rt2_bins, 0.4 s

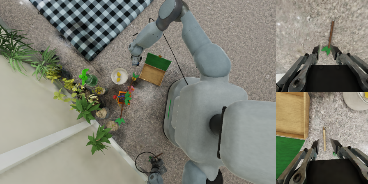R 363 -394 66, 0 0 -100, 100 -1 0, 39. L 77 459 62, -5 -9 -99, -70 72 -2, 35. Camera 286 -44 1251, 2 -6 -100, -99 -15 -1

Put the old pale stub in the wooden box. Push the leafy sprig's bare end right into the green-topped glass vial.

0 128 128 128 128 128 128 156 124 135 127 133 127 122 165
